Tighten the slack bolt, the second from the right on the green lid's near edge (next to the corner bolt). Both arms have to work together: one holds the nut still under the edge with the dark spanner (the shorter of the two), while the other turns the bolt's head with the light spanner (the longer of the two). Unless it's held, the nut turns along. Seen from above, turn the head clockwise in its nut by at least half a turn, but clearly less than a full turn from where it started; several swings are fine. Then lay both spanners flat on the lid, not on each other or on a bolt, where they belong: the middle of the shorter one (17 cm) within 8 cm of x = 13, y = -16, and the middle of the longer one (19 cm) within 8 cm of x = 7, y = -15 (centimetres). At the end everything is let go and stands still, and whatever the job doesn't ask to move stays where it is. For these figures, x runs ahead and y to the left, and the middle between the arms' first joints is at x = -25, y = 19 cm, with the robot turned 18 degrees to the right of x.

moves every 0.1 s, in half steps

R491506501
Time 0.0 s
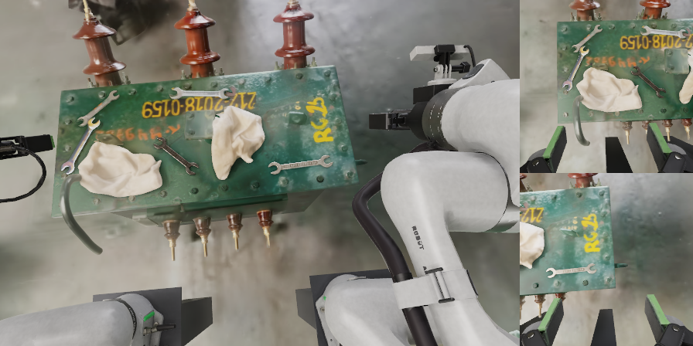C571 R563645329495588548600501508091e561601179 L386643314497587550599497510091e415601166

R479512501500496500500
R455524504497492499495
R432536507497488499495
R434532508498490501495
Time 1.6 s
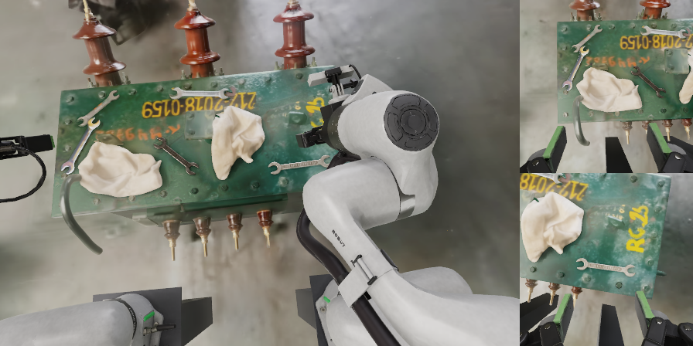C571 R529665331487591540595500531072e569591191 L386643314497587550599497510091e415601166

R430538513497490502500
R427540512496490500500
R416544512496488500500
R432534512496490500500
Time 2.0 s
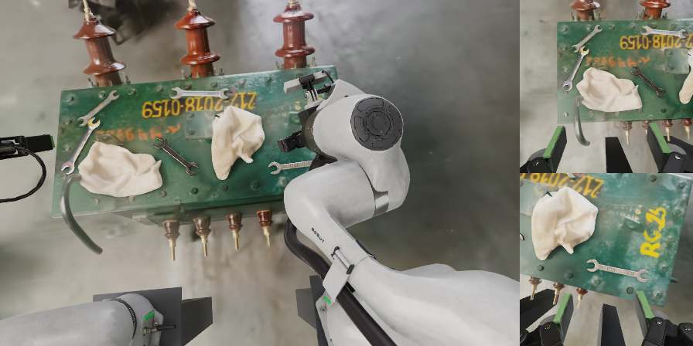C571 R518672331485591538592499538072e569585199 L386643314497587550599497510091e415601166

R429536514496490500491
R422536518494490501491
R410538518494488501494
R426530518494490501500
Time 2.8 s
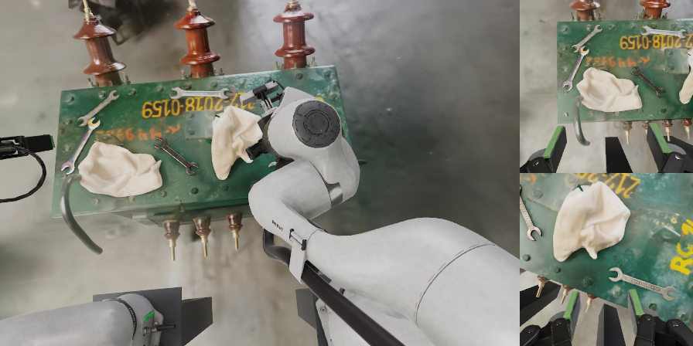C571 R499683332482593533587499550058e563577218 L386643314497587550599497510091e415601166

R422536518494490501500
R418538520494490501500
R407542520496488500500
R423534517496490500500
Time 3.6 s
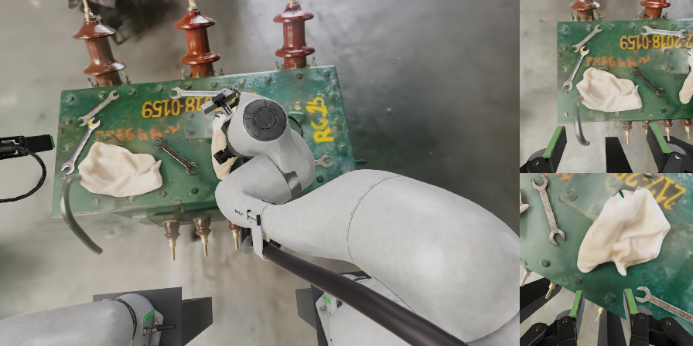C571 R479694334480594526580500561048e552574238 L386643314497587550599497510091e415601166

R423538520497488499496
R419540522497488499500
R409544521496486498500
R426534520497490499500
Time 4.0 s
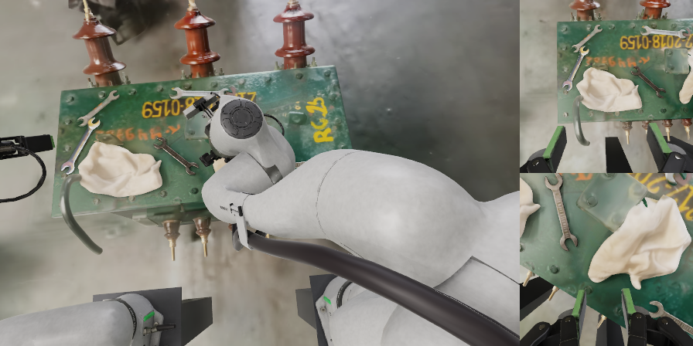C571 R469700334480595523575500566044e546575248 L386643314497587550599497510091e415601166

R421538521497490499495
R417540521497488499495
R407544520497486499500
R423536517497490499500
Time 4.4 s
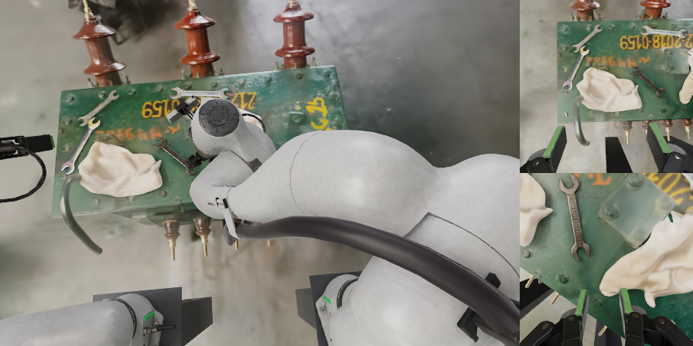C571 R459706335479596521571500571039e540578257 L386643314497587550599497510091e415601166

R421540521497490499500
R419544522499490498500
R410548523499488498500
R412562524499490498494
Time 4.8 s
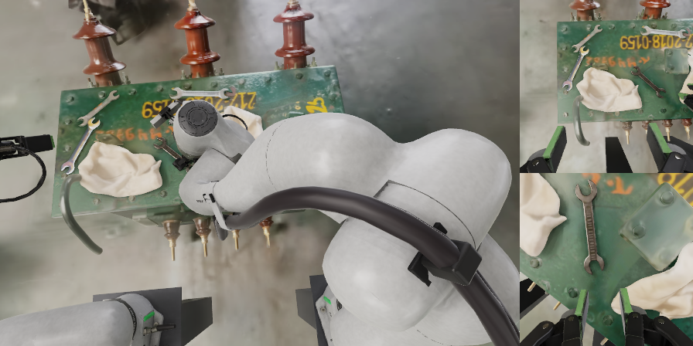C571 R450711336479596519567500575039e535581265 L386643314497587550599497510091e415601166

R418574527497492499494
R429576530499494498500
R448558530
R460552530
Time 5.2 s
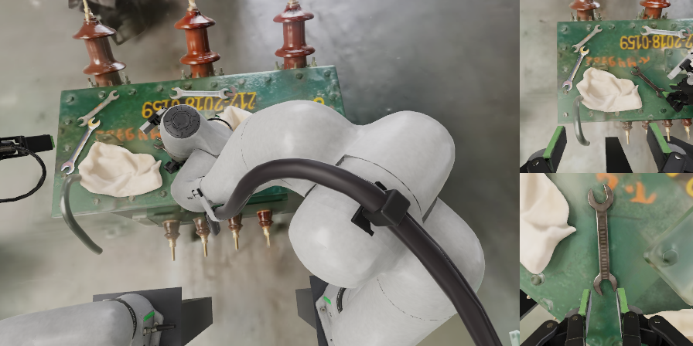C571 R441722337480597516563500578033e527588275 L386643314497587550599497510091e415601166

R468542527
R474538526
R476534522
R479530520501500502500
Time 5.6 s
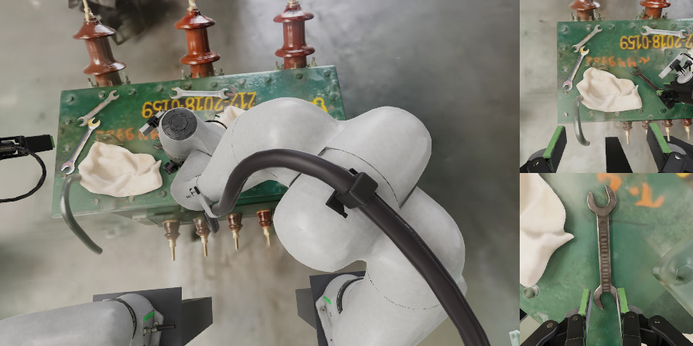C571 R439728339480597515563501578033e523592278 L386643314497587550599497510091e415601166

R481524519
R484516519
R486514518
R486514518
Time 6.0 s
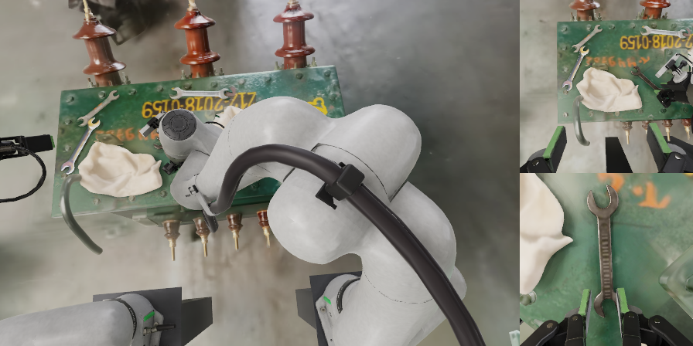C571 R438731339480597515563501578033e522594280 L386643314497587550599497510091e415601166

R486516518
R486516518
R487512517
R488506515
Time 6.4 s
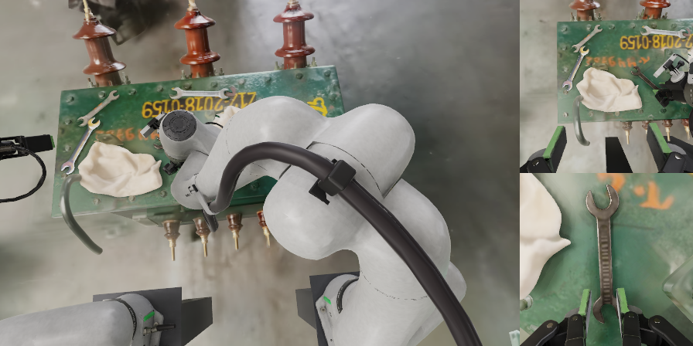C571 R437733340480597515563501578033e521596282 L386643314497587550599497510091e415601166

R490502514
R490500514
R490498514
R492498514
R492498514
R492500514
R491500512
R491500512
R491500512
R491500512
R491498512
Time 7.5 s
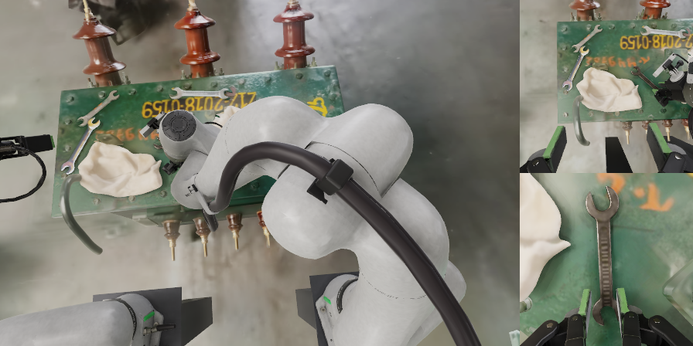C571 R437733340479597515563501578033e520596282 L386643314497587550599497510091e415601166

R493500511
R495500508
R496500505
R498500504
R498500504
R498500504
R498500504
R498500504
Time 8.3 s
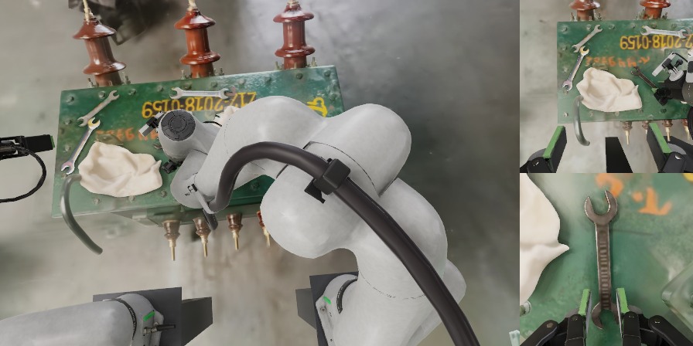C571 R436733341479597516563501578033e520597282 L386643314497587550599497510091e415601166

R498500504
hold
hold
hold
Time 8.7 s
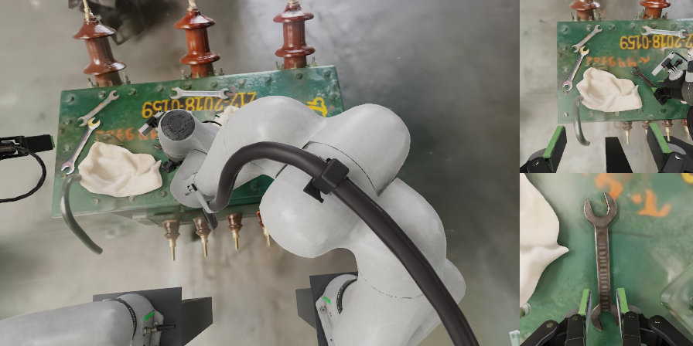C571 R436733342479596516563501578033e520597282 L386643314497587550599497510091e415601166

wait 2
R499506498500498500495
R497514499500498500495
R497520499500498500495
R496524500
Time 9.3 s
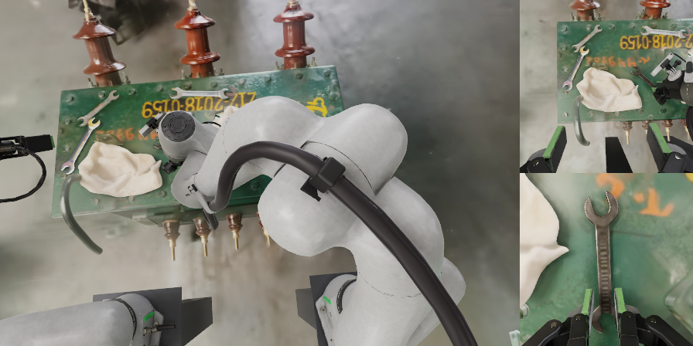C571 R436735341479596516562500578027e519598283 L386643314497587550599497510091e415601166

R497520502
R497516502
R498514501
R498512501
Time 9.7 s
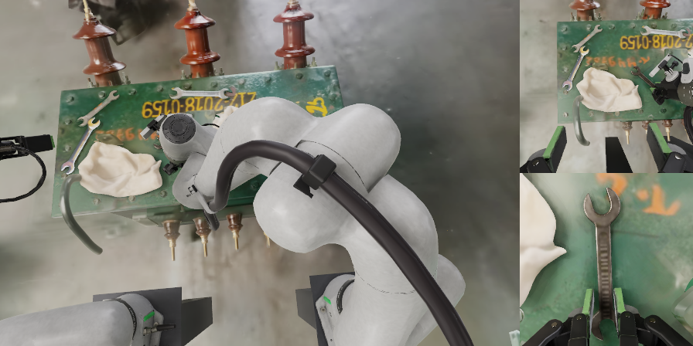C571 R435738341479597516562501578027e518599284 L386643314497587550599497510091e415601166

R498512501
R498510501
R498510501
R500506500
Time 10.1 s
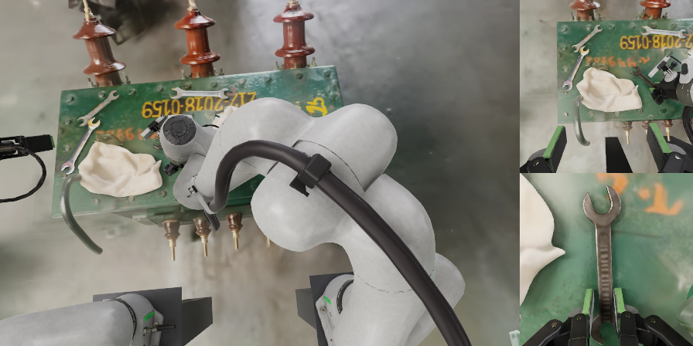C571 R435739342479596516562500578027e517600284 L386643314497587550599497510091e415601166

R500504500
R502504499
R502504499
R502504499
R502504499
R502504499
R502504499
R502504499
R502504499
R502504499
R502504499
R502504499500500500473
R502504499500500500473
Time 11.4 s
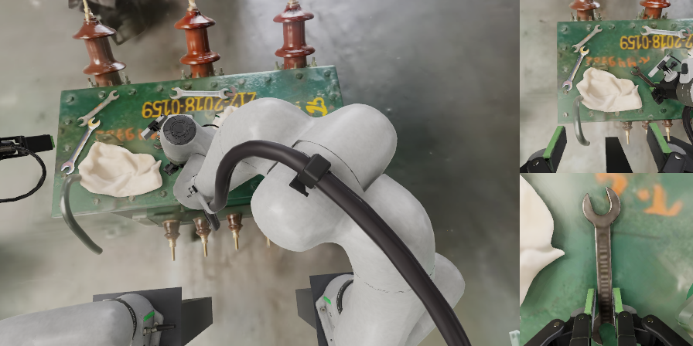C571 R435739342479596516562500578023e517600284 L386643314497587550599497510091e415601166

R502506499500500500477
R502506496499500498483
R502506496499500498483
R502506496499500498484
R502506496
R502506496
R502506496
R502506496
R502496496
R502486496
R502460496
R502434496
R502424496
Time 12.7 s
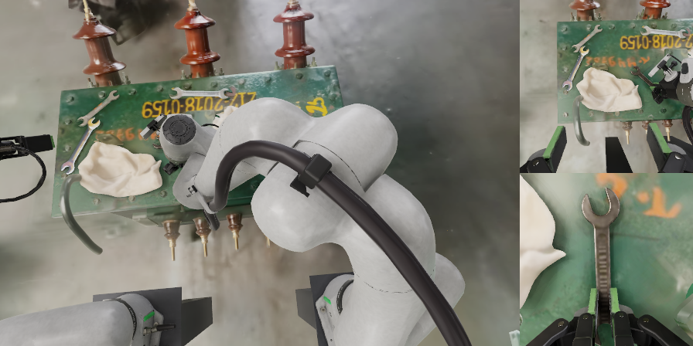C571 R434737342478596517562500578017e517600284 L386643314497587550599497510091e415601166

R505418497
R508432495
R510450494
R513464490
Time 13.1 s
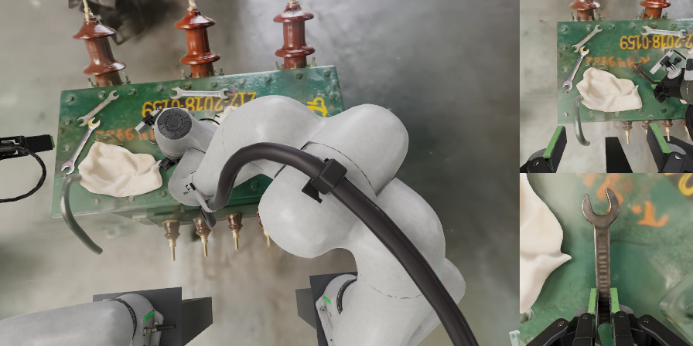C571 R434732343478596518562500578017e519597282 L386643314497587550599497510091e415601166

R511470488
R511472488
R511472488
R511472488
R511472488
R511472488
R511472491
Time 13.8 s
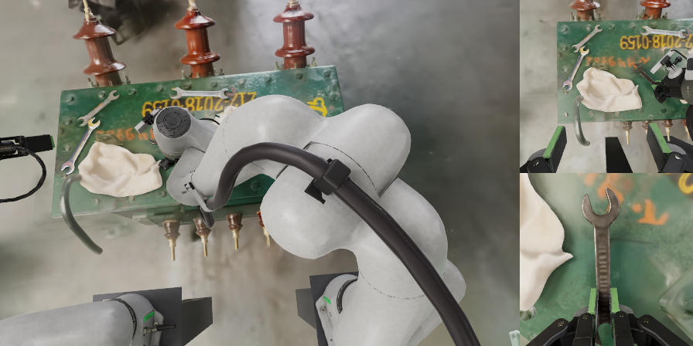C571 R434730342479596516563500578017e520596282 L386643314497587550599497510091e415601166

R512478493
R510486494
R508494495
R507498496
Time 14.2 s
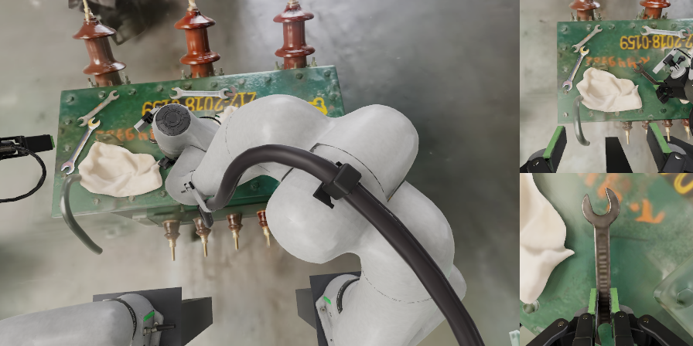C571 R435728342479596516563500578017e521595281 L386643314497587550599497510091e415601166

R505500497
R503500498
hold
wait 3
R509492492
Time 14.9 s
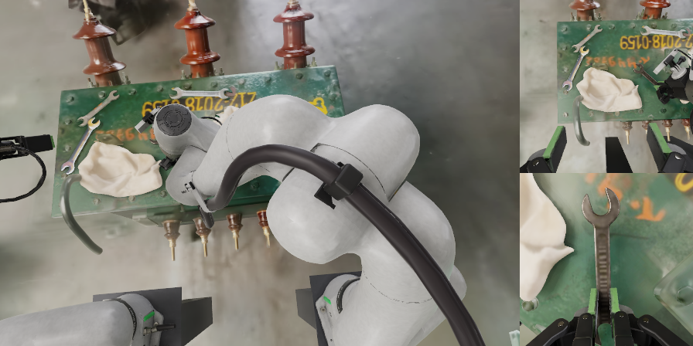C571 R435728342479597516562500578017e522594280 L386643314497587550599497510091e415601166

R521486485
R543474471
R559464459
R566458454
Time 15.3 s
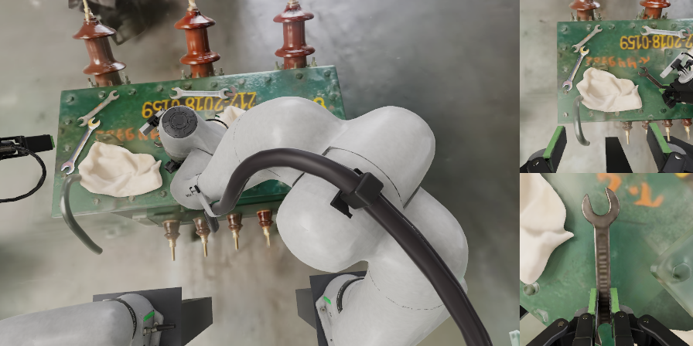C571 R441726338480597515562501578017e525590277 L386643314497587550599497510091e415601166

R571454451 L506502501
R574452449 L511506503500504500500
R576450448 L517508504
R555462463505500504490 L517508504
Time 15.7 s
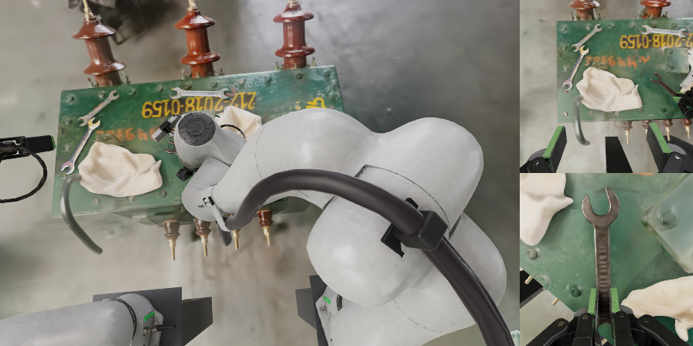C571 R451720330481597514562501578017e532583269 L386643314497587549599498510091e415601166

R561468469505500504490 L530512507500510500500
R567474475505500504490 L541516510500514500500
R575478477505500504490 L550520512502516499500
R584484483505500504490 L561526514502520499494
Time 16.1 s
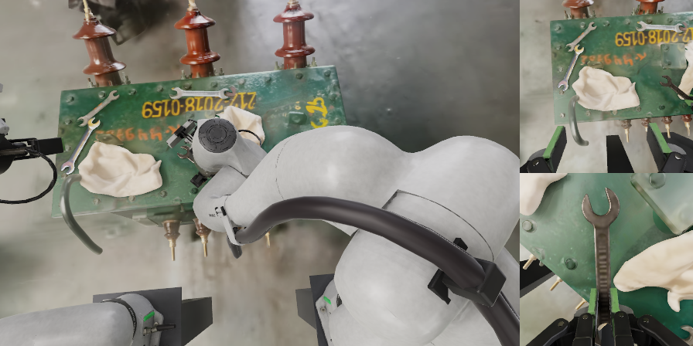C571 R462718325481597514562501578017e538579261 L390646315499587548600498506090e413601166

R589488487506500506490 L569530516502522499494
R594492491508500505490 L573532516502524499500
R564490498508500505490 L557524512502518499500
R564490500508500502490 L560524512502518499500
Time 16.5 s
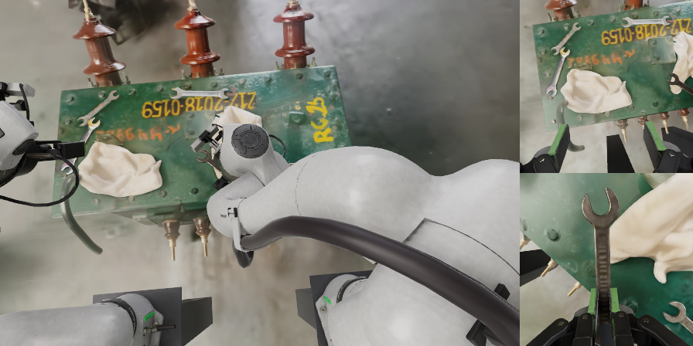C571 R474718323480597513562502578017e542577254 L398650316502588548600499497085e409601166

R566490499507498503490 L565526514501520497500
R578494501507500503490 L576532516501524497500
R560492505507500503490 L562526513501520497500
R563492506508500502490 L565528514501520497493
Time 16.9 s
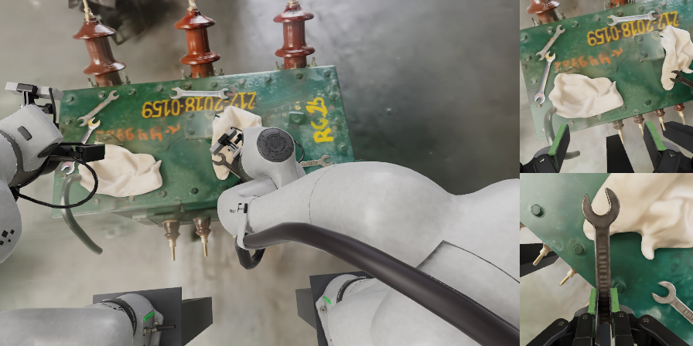C571 R486719321480597513562502578017e545575249 L407654318507588547599499488084e405599167

R566492504508500502490 L568530514502522499493
R578494504508500502490 L578534515502524499495
R555492506508500502490 L561526511501520497500
R559490504507500503490 L563528510501520497500
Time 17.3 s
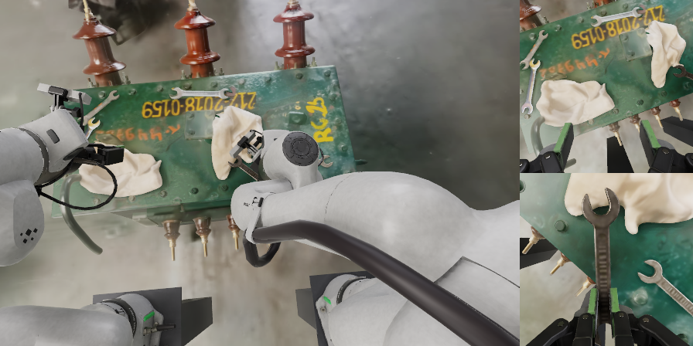C571 R498720320480597513562502578017e548574245 L415658319511588547598499479077e401597170

R563490503507500503490 L565528514501522497500
R577492502507500503490 L575534515501524497500
R557492505507500503490 L561526511501520497500
R559492504507500503490 L564528512499520498494
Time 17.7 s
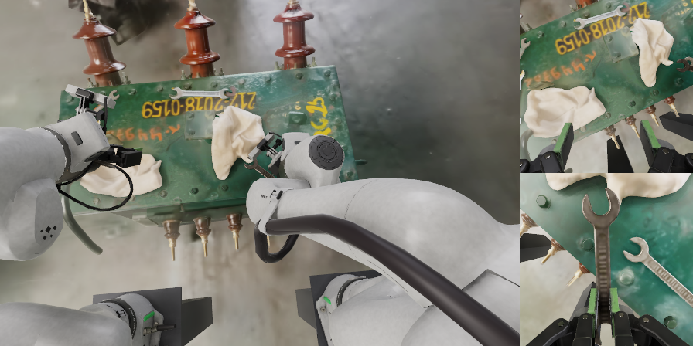C571 R509721318480597513562502578017e551574242 L423663321515588545595499470077e397593175

R563492503507498503490 L567530513499522498494
R575494503507498503490 L577534514501524497495
R555492506507500503490 L561528511501518497500
R559492504506500501490 L563530510499520498500
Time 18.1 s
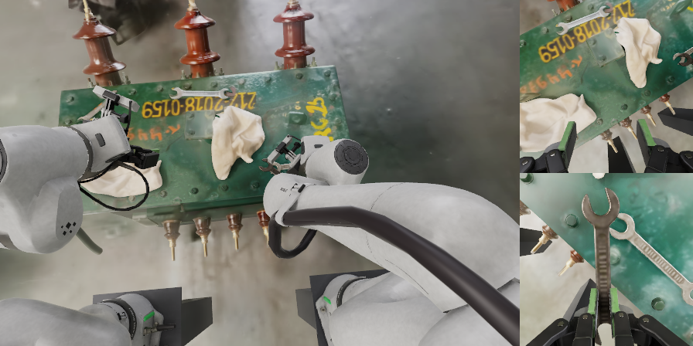C571 R520722317479597514562502579017e555574239 L432667322520588544592499461071e394589181

R563492503506500501490e519500470 L566530511500522500500
R580494504 L574532513500524500500
R564492508 L561524511501518497500
R569494504 L562526513499518498493
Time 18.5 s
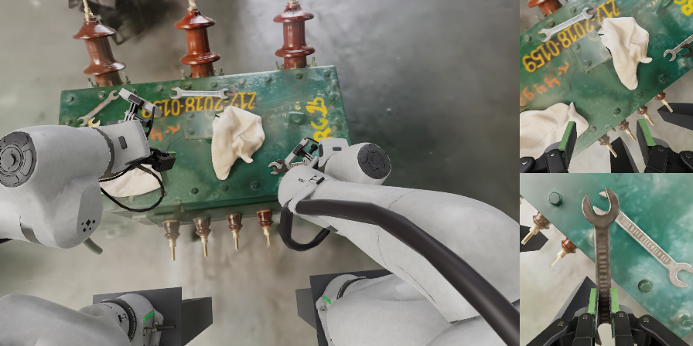C571 R529722316479597515562501579017e555574235 L439671323523588542588500453071e393586187

R573496500 L566528515499520498493
R588500497 L576530516499524498495
R569498502 L562520516499520498500
R572498502 L564522519499520498500
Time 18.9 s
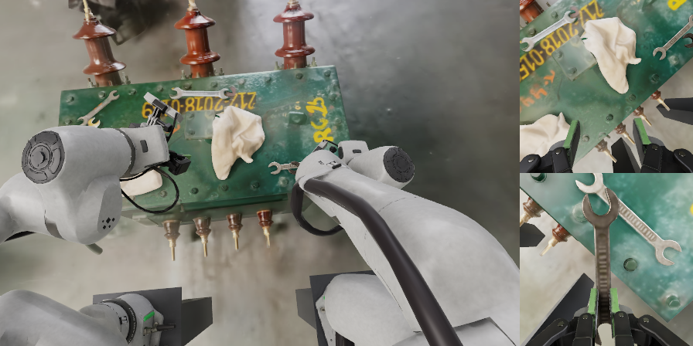C571 R541723315479597515562501579017e545575231 L448676324526588539583500445064e393581196

R574498498 L565524521499520498500
R585500497e446510503 L575528522498524497500
R566498499 L559522520498518497500
R568498500 L560524521498518497493
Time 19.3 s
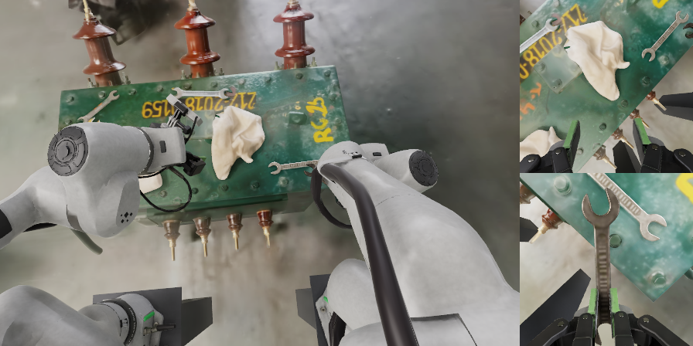C571 R553724314479597516562501579017e539576231 L457681325530588536578500437063e393578206

R570500499 L564526524499520498493
R585502497 L573528523499524498495
R566502499 L559522520499518498500
R572504498 L561524523499518498500
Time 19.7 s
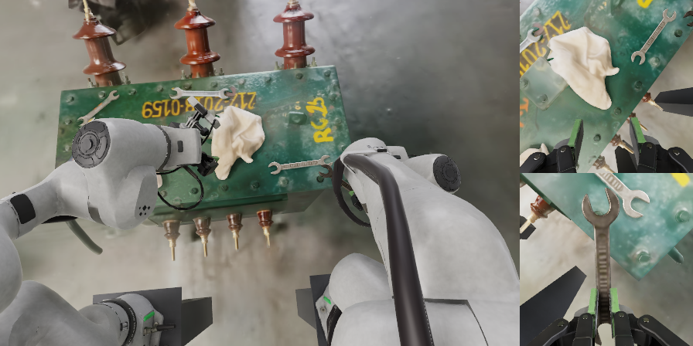C571 R564724313480596517562499578017e539576234 L465685327533588533571500430057e396575216

R575508496 L564526524500520500500
R588510497 L574530525500522500500
R568508503 L559524522500516500500
R571508508 L561526523500518500493
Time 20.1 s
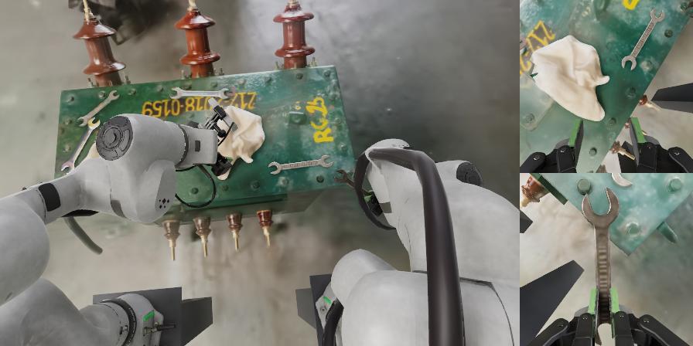C571 R574725309480597516562499578017e542575237 L473689328535589530565500424057e400574225

R577506514 L564528524502520499493
R592506518 L574530525501522497494
R574506520 L558524521502516499500
R579508521 L560526524500518500500
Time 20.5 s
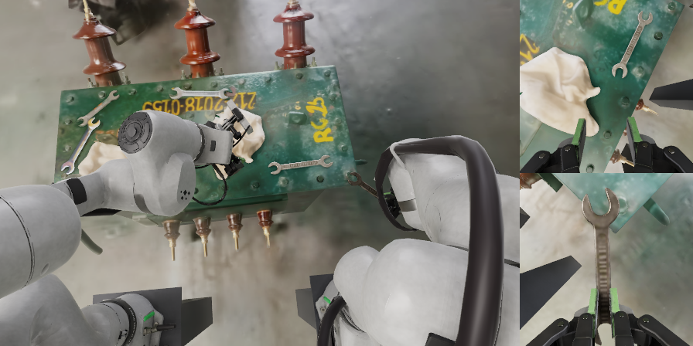C571 R585725307480597516562499578017e546574241 L481693329538589526557499418050e406574233

R585510520 L564528526501520502500
R600510518 L572530526500522500500
R582508518 L559524522500516500500
R581520516 L568530522500520500493
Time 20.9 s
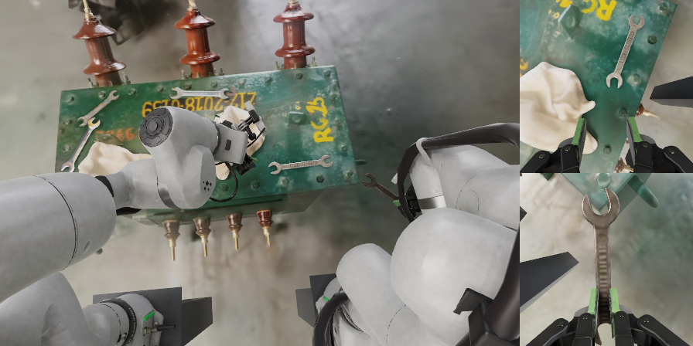C571 R595726307480597516562499578017e553574246 L489697331540589523550500413050e414575239

R579530514 L575534522500524500493
R577532514 L574532520499524498495
R567552513 L585536523498526501500
R556570510 L590540524498526501500
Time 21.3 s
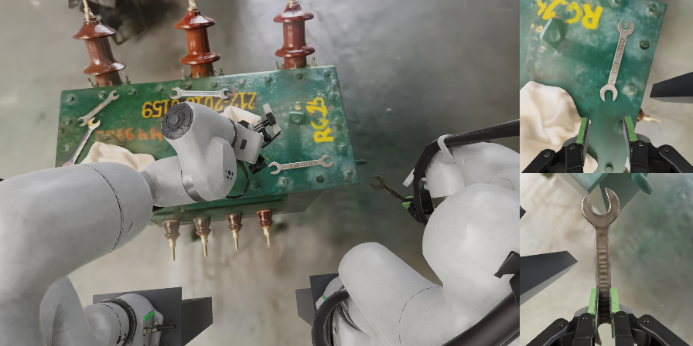C571 R602730306479596516562500579017e562575251 L498702333542589519540501408043e424578244

R544574510 L585536523499524498500
R535584511 L589542522499526498493
R531588512 L591546521499528498493
R529580513 L581540520499524498493
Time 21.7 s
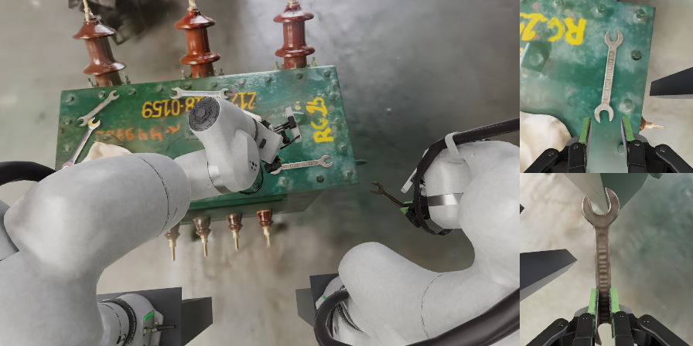C571 R604738304478596516561501579017e572577257 L508707334543589514530501405038e433581248

R511572514 L578550522499522498500
R494562518 L573560523498522497500
R494546520 L559550520498516497500
R473532521 L551562518498514497500
